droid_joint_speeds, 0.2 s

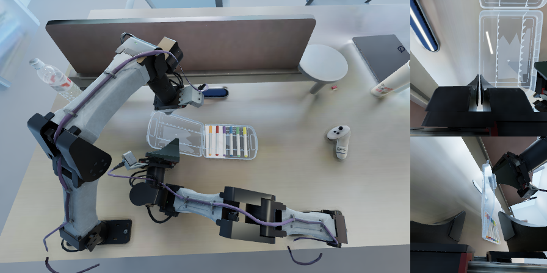R joints 79 153 106 47 83 -58, 274 126 72, 100 -8 0, -4 -52 86, 86. L joints -30 135 132 -83 12 63, 391 127 103, -4 -22 -98, -100 7 3, 2. Camera 89 11 625, 36 -2 -93, -4 -100 0

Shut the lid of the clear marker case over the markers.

[0.00, -0.01, 0.01, -0.07, -0.01, 0.07, 0.00, 0.00, 0.03, 0.04, -0.03, 0.00, 0.00, 1.00]
